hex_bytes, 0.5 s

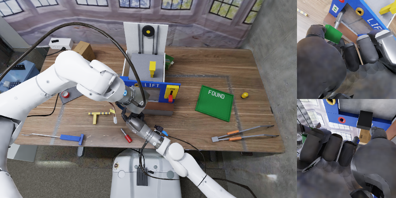R -70 724 314, -12 11 99, 79 61 3, 34, tips -54 -138 239, -50 -180 238, -21 -141 139, -5 -146 136, 10 -156 126. L -78 600 284, -37 73 57, 91 42 5, 37, tips -48 140 229, -49 189 228, -19 147 133, 2 149 132, 19 156 121. Camera 880, 2 90 44, 100 -2 0

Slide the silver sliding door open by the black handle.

7FC8037FC8008008009DF8008008008008008008008008008008008008008008008A99C18AC7F08AA926FFF800800800800800800800800800800800800800800800
